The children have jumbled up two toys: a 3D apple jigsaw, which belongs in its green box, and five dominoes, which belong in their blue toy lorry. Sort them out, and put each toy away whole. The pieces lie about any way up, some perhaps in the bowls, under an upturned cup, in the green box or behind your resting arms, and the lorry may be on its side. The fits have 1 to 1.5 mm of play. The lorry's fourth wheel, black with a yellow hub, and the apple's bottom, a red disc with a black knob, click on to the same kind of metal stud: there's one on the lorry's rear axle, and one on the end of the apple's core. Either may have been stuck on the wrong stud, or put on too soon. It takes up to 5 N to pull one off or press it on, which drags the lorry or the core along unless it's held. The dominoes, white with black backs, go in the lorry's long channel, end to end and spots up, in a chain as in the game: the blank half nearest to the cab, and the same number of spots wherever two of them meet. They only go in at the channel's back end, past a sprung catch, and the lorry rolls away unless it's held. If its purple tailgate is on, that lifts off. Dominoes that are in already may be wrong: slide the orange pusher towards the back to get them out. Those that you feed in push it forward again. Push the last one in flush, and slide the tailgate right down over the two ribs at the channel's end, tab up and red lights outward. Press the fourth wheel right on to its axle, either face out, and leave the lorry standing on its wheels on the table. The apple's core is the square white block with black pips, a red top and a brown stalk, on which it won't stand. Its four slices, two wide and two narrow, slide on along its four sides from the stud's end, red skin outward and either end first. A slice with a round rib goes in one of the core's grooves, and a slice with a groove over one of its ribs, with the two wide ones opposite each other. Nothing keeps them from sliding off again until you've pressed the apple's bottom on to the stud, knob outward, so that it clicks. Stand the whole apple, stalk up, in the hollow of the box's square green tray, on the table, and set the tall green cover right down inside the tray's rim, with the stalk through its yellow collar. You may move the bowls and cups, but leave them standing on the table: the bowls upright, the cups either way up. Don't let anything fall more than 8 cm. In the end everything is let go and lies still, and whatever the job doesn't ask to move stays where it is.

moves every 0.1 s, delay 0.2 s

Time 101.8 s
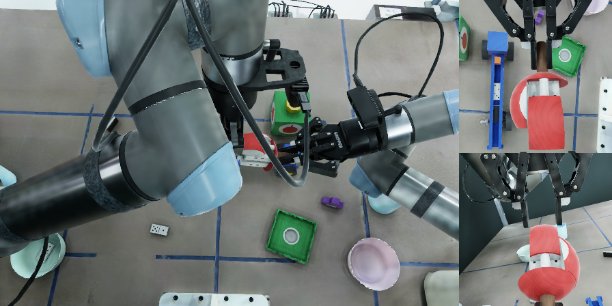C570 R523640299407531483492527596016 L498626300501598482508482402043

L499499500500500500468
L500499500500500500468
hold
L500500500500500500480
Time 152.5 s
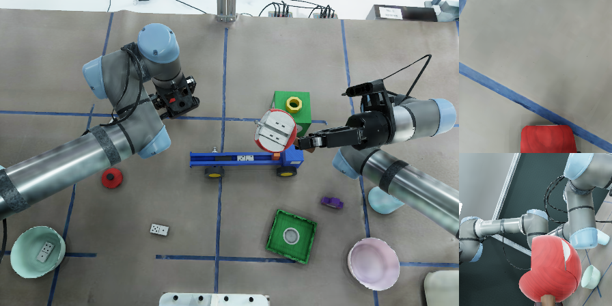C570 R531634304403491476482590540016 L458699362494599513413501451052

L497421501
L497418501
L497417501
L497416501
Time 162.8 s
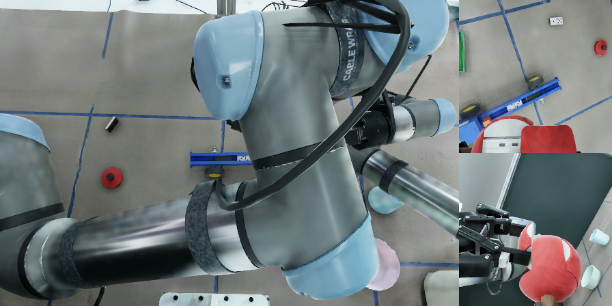C570 R531634304403491476482590540016 L511622310476595519410471532052

L504501499
L504501498
L504501498
L504501498
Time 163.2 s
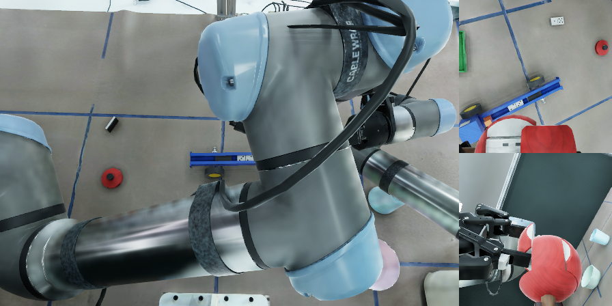C570 R531634304403491476482590540016 L512623310476595519410471532052

L504501498
L504501499
L504501499
L504501499
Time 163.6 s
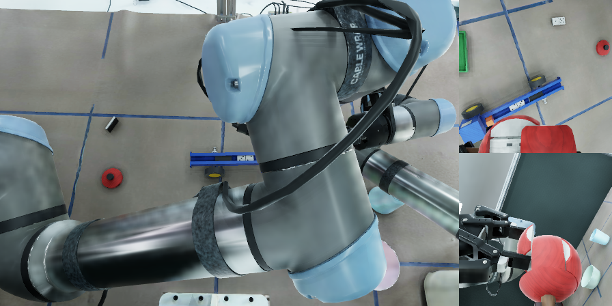C570 R531634304403491476482590540016 L513623310476595519410471532052

L504501499
L504501499
L504501498
L504501498
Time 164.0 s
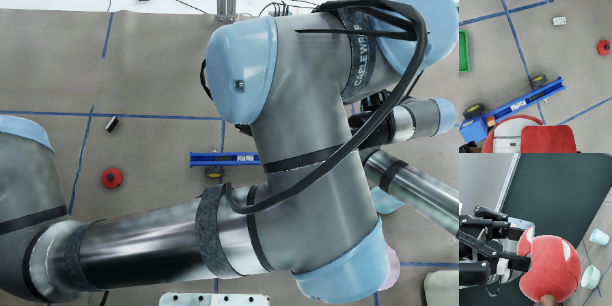C570 R531634304403491476482590540016 L514623310476595519410471532052

L504501498
L504501498
L504501499
L504501499
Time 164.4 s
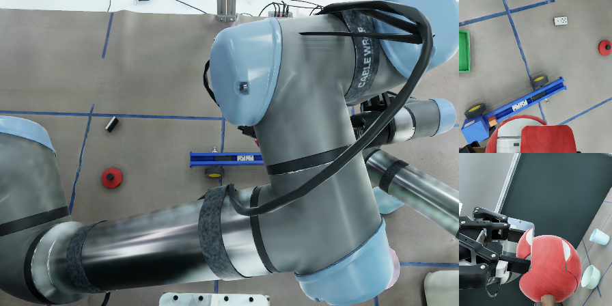C570 R531634304403491476482590540016 L515624309476595519410471532052

L504501499
L504501499
L503501499
L502500499
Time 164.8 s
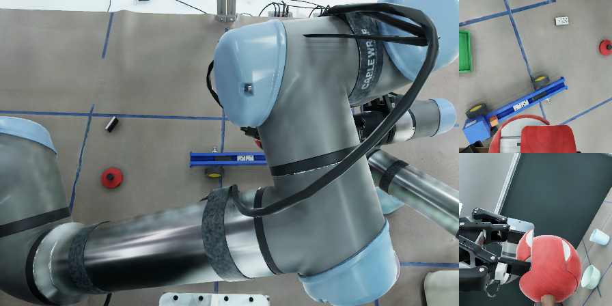C570 R531634304403491476482590540016 L516624309476595519410471532052

hold
hold
hold
L500500500500500500514
L500500500500500500509
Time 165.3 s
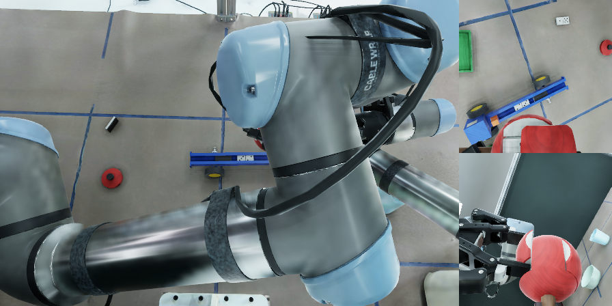C570 R531634304403491476482590540016 L516624309476595519410471532052

L500500500500500500509
L500500500500500500509
L500500500500500500508
hold
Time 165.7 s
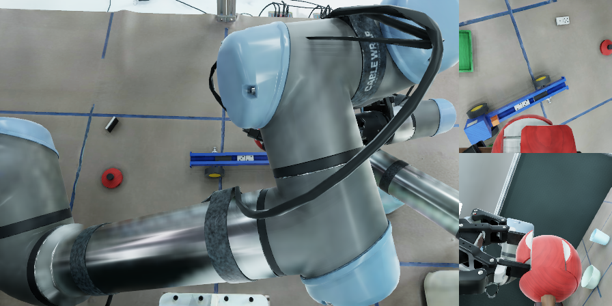C570 R531634304403491476482590540016 L516624309476595519410471531057

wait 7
L504484497
L508467493
L501462496
L493461500
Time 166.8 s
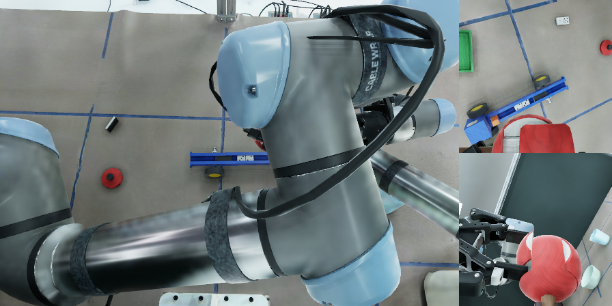C570 R531634304403491476482590540016 L516623309476595519410471531060

L485470504
L480478508
L479485509
L477490510
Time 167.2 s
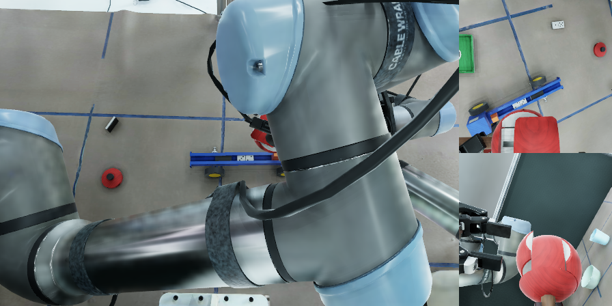C570 R531634304403491476482590540016 L516615308476595519410471532060

L476494510
L476495510
L476496510
L479497509
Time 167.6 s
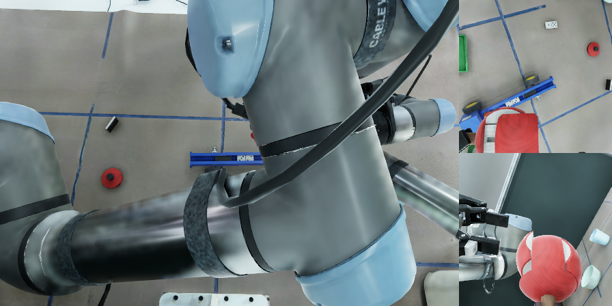C570 R531634304403491476482590540016 L511611310476595519410471532060

L480497509
L481497508
L482497508
L483497507
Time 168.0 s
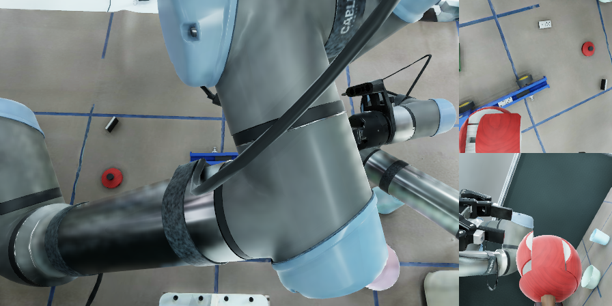C570 R531634304403491476482590540016 L506610312476595519410471532060

L484498507
L485498506
L486498506
L487498506
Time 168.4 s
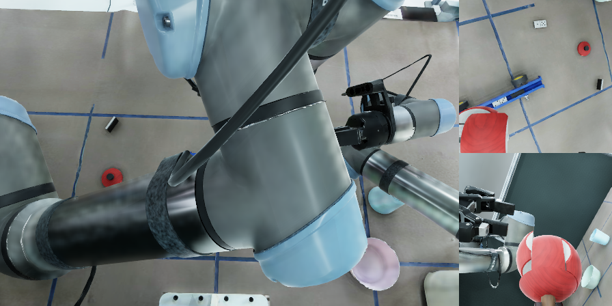C570 R531634304403491476482590540016 L502609314476595519410471532060

L488499505
L490499505
L490499504
L491499504
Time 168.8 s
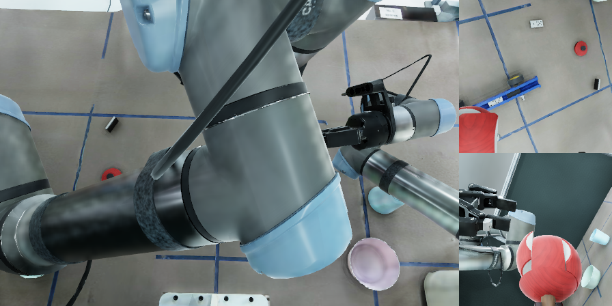C570 R531634304403491476482590540016 L500609315476595519410471532060

L492499504
L493499504
L493500503
L494500503
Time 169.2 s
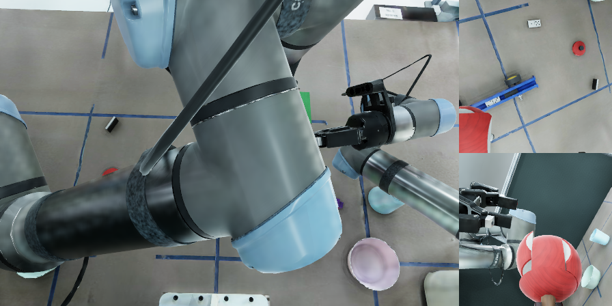C570 R531634304403491476482590540016 L498608316476595519410471532060

L494500503
L494500503
L494500503
L494500503
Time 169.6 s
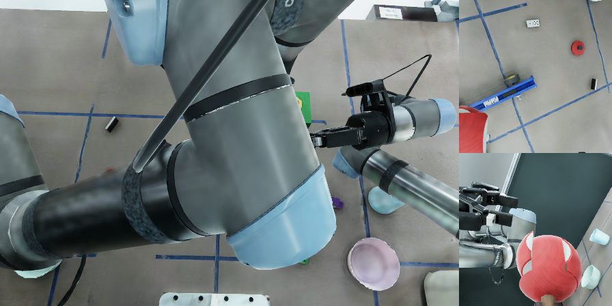C570 R531634304403491476482590540016 L497608316476595519410471532060

L494500503
L494500503
L494500502
L494500502
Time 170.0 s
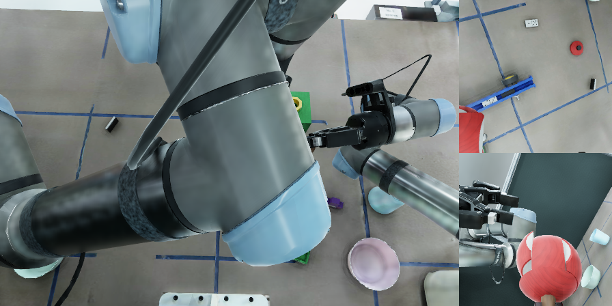C570 R531634304403491476482590540016 L496608317476595519410471532060

L494500502
L495500502
L496500502
L497500502
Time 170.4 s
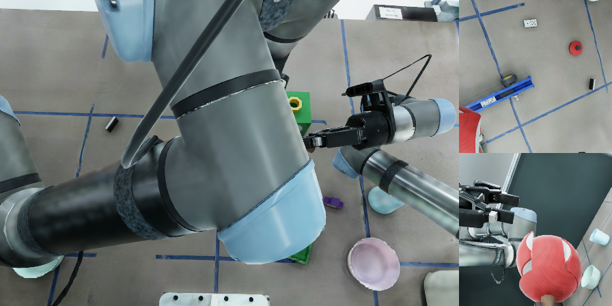C570 R531634304403491476482590540016 L495608317476595519410471532060

L498500502
L498500501
hold
hold
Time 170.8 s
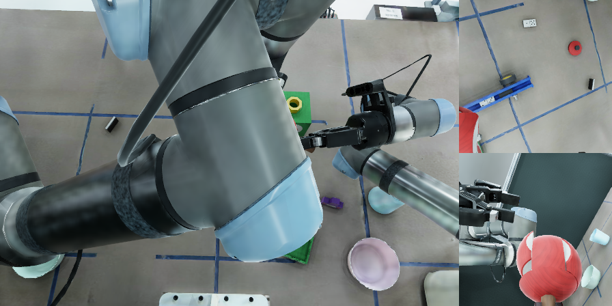C570 R531634304403491476482590540016 L494608317476595519410471532060

hold
L499505501500499500500
L494516502501496499500
L486534504502491497500
L476554506503485495500
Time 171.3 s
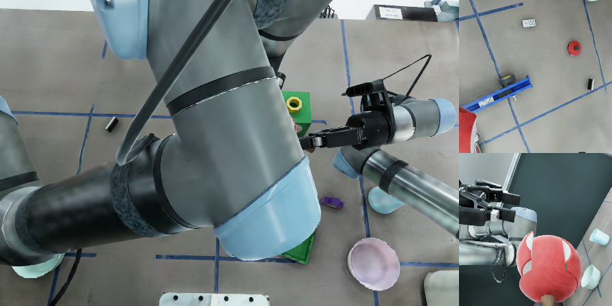C570 R531634304403491476482590540016 L494608317476595519410471531060

L464574506503479493500
L452592504504474491500
L438604501504469490500
L425612496505465489500
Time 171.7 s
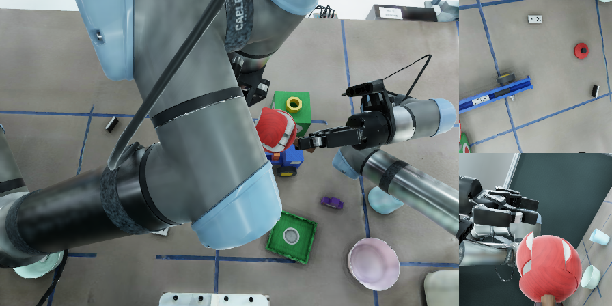C570 R531634304403491476482590540016 L488619319477596519406473520060

L439587495504472491500
L430586490504471491500
L422584484504469491500
L410587478504465490500
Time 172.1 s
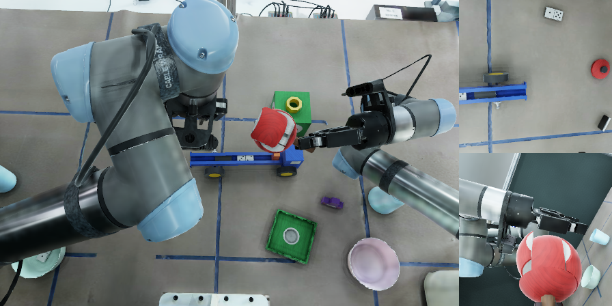C570 R531634304403491476482590540016 L473644320480597517402481494060

L427567480503472492500
L422563476502471492500
L419557472502471492500
L414553468502469491500
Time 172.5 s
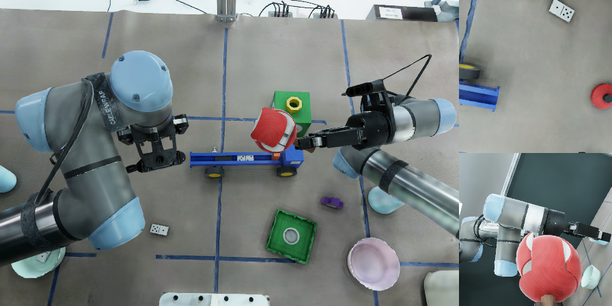C570 R531634304403491476482590540016 L453663317484597515406489469060

L414548466502469492500
L421539467501472492500
L434529470501477494500
L452520477501483495500
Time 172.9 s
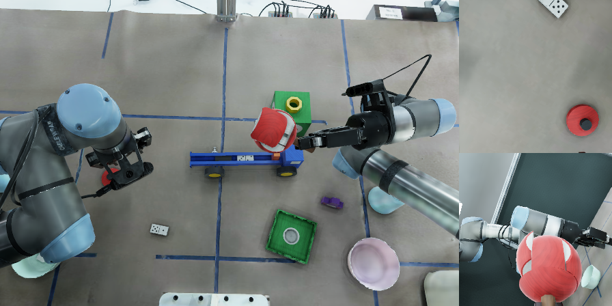C570 R531634304403491476482590540016 L433677311487598513416496446060

L470512484500489497500
L484506490500494498500
L493503494500497499500
L498502497
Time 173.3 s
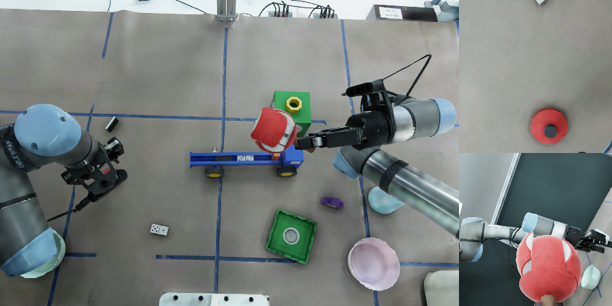C570 R531634304403491476482590540016 L419682305489599512425499433060

L500501498
L501501499
L502500499
hold
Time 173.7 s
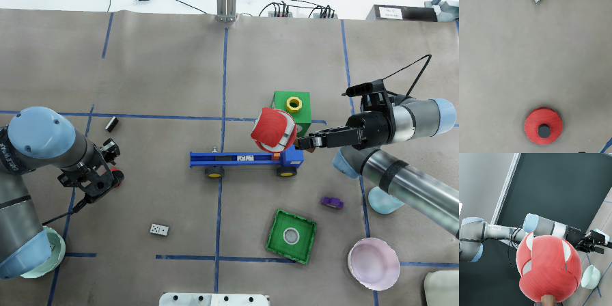C570 R531634304403491476482590540016 L418683304489599511427500432060

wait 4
L500506501500500500475
L499512501500500500475
L498517502500500500475
L497520502
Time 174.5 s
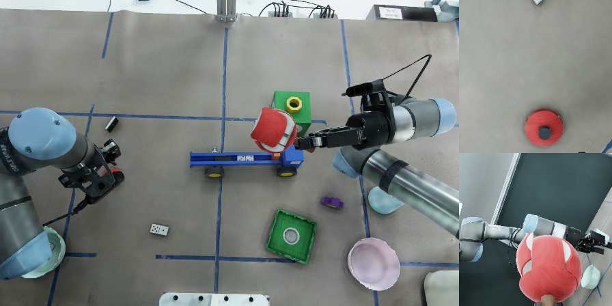C570 R531634304403491476482590540016 L418683304489599511427500432060

L496520502500500500488
L496519501
L496517501
L496516501
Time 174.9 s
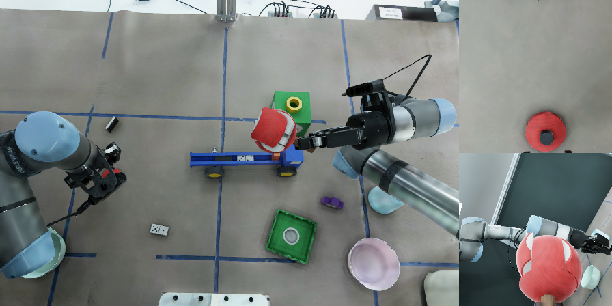C570 R531634304403491476482590540016 L418687305490599512427500432035

L496515501
L496513501
L497512501
L497511501
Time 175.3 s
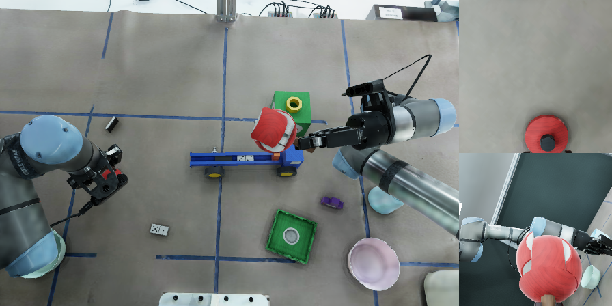C570 R531634304403491476482590540016 L418690305490599512426500432035

L497510500
L497509500
L497508500
L497508501
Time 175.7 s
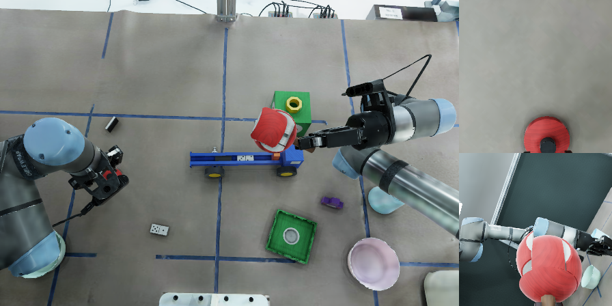C570 R531634304403491476482590540016 L418693305490599512427500432035

L497508501
L498507501
L498507501
L498506500
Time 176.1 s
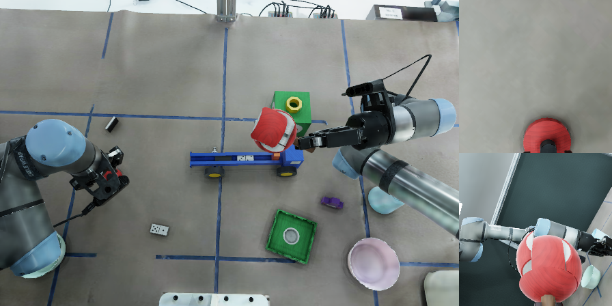C570 R531634304403491476482590540016 L417694305490599512427500432035

L499506500
L498505500
L498505501
L498505501
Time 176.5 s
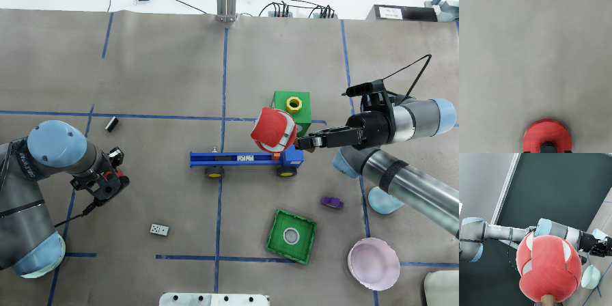C570 R531634304403491476482590540016 L417696305490599512427500432035

L498505501
L499505501
L499505500
L499505500
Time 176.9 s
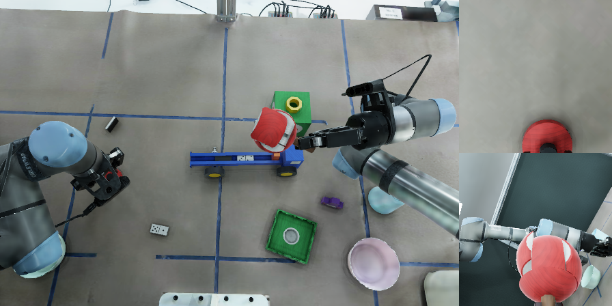C570 R531634304403491476482590540016 L417697305490599512427500432035

L499504500
L499503500
L499503500
L499502500
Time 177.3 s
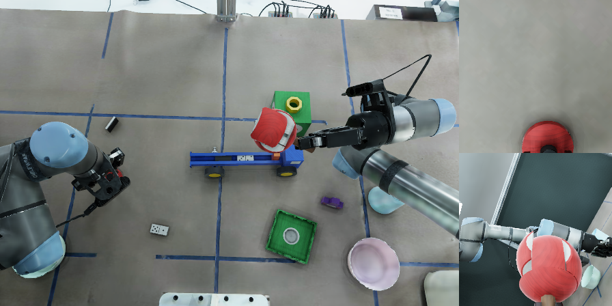C570 R531634304403491476482590540016 L417697305490599512427500432035

L499502500
L499501500500500500465
L499500500500500500465
L499500500500500500465
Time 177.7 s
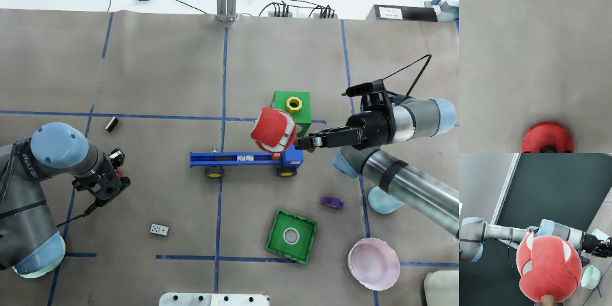C570 R531634304403491476482590540016 L417698305490599512427500432035

hold
L499500500500500500478
L499500500500500500483
L499500500500500500483
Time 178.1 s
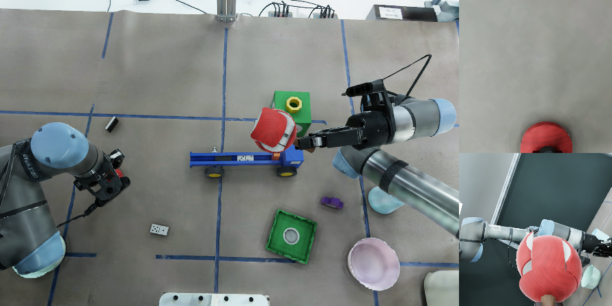C570 R531634304403491476482590540016 L417698306490599512427500432017

L499500500500500500483
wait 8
L500482500
L500465500
L500465501
L500471501
L500482501
L500490500
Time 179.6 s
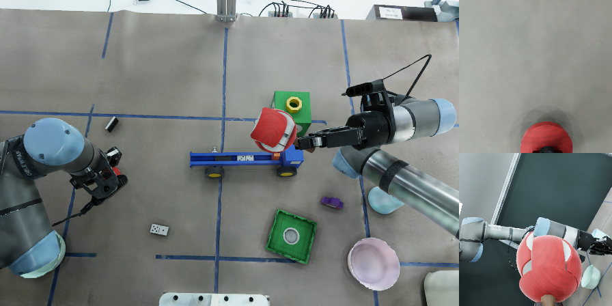C570 R531634304403491476482590540016 L417693305490599512427500432017

L500495500
L500497500
hold
hold
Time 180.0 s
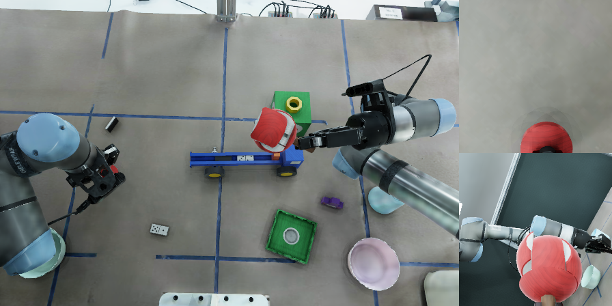C570 R531634304403491476482590540016 L417690305490599512427500432017

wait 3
L503501501500499499490
L511500504500497497490
L524500509500494492490
L540498514501491487490
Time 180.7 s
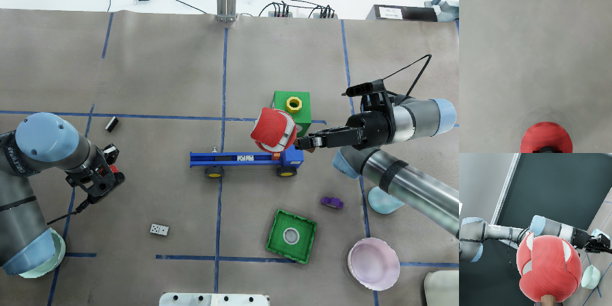C570 R531634304403491476482590540016 L417689305490599512427500432017

L558495519501488481490
L573490524500485476490
L586484527499483471490
L597476530497482467490
